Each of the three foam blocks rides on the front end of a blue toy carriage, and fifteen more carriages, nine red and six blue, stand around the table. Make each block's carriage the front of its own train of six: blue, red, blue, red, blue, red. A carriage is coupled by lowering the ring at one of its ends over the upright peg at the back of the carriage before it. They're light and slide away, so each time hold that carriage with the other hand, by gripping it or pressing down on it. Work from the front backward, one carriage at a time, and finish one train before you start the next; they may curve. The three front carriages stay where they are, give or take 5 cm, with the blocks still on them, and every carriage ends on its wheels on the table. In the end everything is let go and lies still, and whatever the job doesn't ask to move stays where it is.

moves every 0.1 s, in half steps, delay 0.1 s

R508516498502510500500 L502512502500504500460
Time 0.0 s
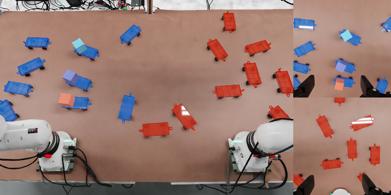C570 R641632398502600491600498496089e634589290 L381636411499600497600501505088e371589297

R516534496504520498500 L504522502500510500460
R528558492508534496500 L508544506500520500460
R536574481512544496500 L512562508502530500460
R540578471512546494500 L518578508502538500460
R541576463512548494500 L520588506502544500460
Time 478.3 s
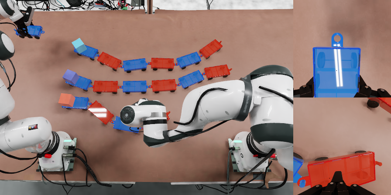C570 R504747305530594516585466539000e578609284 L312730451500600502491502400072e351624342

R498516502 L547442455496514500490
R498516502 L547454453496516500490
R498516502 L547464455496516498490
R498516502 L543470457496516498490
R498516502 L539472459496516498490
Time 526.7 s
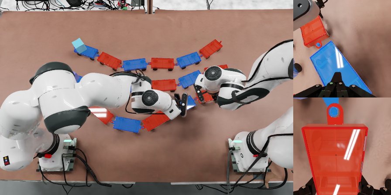C570 R598755346531595509473500596072e614593295 L545747325552584514483526405000e433620296

R500504494500500492490 L492520498
R500504494500500494490 L492520498
R500504494 L492520498
R500504494 L492520498
R500504494 L492520498
R500504494 L492520498
R500504494 L492520498
R500504494 L492520498
R500504494 L492520498
R500504494 L492520498
R500504494 L492520498
R500504494 L492520498
R500504494 L492520498
R500504494500500496517 L492520498
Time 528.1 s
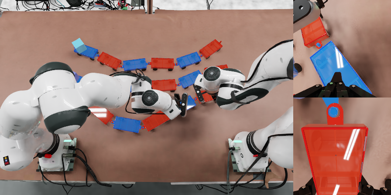C570 R598756346532594509472501596072e613593295 L545747325552584514483526405000e433620296

R500504494500500496517 L492520498
R500504494500500496517 L492520498
R500504494500500496514 L492520498
R494500498 L492520498
R490494500 L492520498
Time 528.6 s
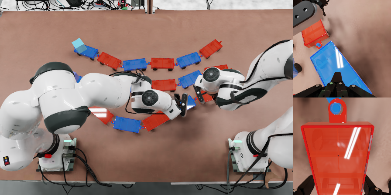C570 R599757345534594508473502596089e612594296 L545747325552584514483526405000e433620296

R488490500 L492520498
R488490498 L492520498
R488490496 L492520498
R488490496 L492520498
R488490496 L492520498
R488476496 L492506494
R490464498 L490492490
R494438498 L488464488
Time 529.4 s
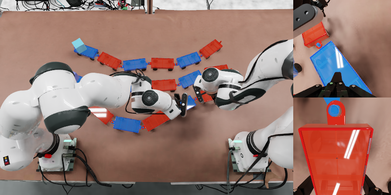C570 R598757346535593509472501596089e613593295 L545747325552584514483526405000e432619296

R496414496 L486434484
R502382494 L466392481
R506360492 L446356479
R506388484494500506500 L442374481
R520388482494498508500 L428380483
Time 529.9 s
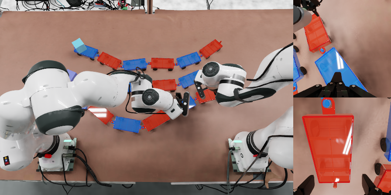C570 R599743350538592511473499596089e621590289 L546738324553584514484526405000e429615295

R536390479492498508500 L424392485500502506500
R538406479492498508500 L432416487500502506540
R534422479492500510500 L442434489500504506540
R526442476490498510500 L452450491502504506540
R520458474490498508500 L460462491502504506540
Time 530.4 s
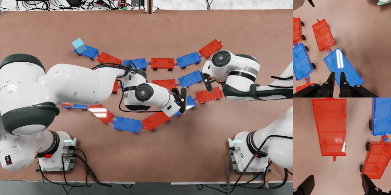C570 R604725352538592512473498596089e638587277 L540723323552584514485525404027e418604293

R514468474490498508500 L464466491502504504540
R510478476490498508500 L468470493502504504540
R508480476490498508500 L470472493502504504535
R510480478490498508500 L470474495502504504522
R510476478492498508500 L470474495502504504508
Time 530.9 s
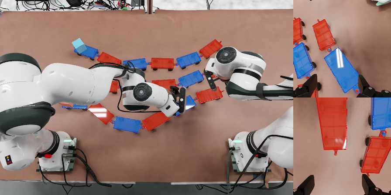C570 R606722352538592512473499596089e643587273 L539722322552584514485525404088e416603293

R510474480492498508500 L472474494502504504500
R508476480492498508500 L472472494502504504500
R506480478492498508500 L472472494502504504500
R504486478492498508500 L472472494502504504500
R504488478490498508500 L472472494502504504500
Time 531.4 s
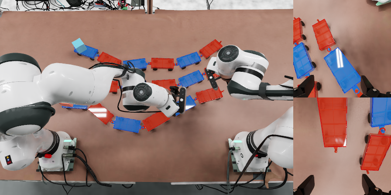C570 R607720352538592512473499596089e645588272 L539722322552584514485525404089e416602293

R504490478490498508500 L472474496502504504500
R504492478490498508500 L474472496
R502490478492498508500 L480476500
R502490478492498508500 L488480500
R502490478492498508500 L492484498
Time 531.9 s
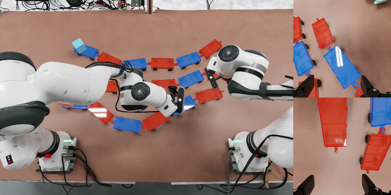C570 R607719352538592512473499596089e645588271 L536720322551585514484525405089e413601292

R502490478492498508500 L496486498
R502490478492498508500 L496486500
R502492482492498508500 L496486500
R502494486496498506500 L496486500
R502496490 L496486500
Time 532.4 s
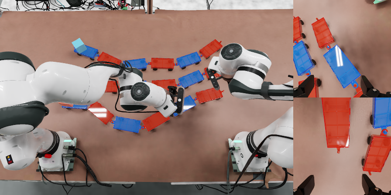C570 R607719350535593509473501596089e647588270 L536720322551585514484525405089e413601292

R500500492 L496484500
R500502496 L496484500
L496486500
L496488500
L496490500
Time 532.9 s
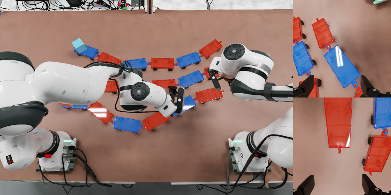C570 R607718349534594509473500596089e648588268 L536720321551585514483525405089e413600292

L496490500
L496490500
L496490502
L498492502
L498496500
hold
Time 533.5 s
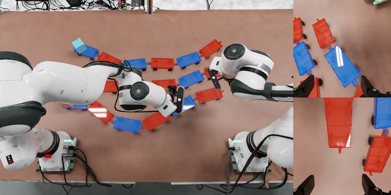C570 R607718349534594509473501596089e648588268 L535718322551585514483526405089e412600292

hold
hold
hold
hold
hold
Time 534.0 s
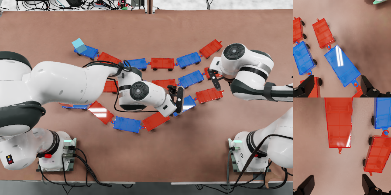C570 R607718349534594509473501596089e648588268 L535718322551585514483526405089e412600292

hold
hold
hold
hold
hold
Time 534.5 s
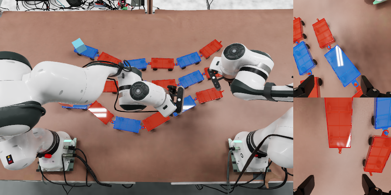C570 R607718349534594509473501596089e648588268 L535718322551585514483526405089e412600292

hold
hold
hold
hold
hold
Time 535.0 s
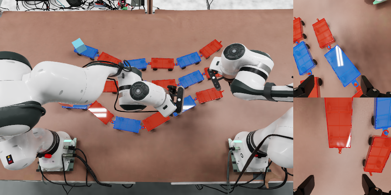C570 R607718349534594509473501596089e648588268 L535718322551585514483526405089e412600292

done
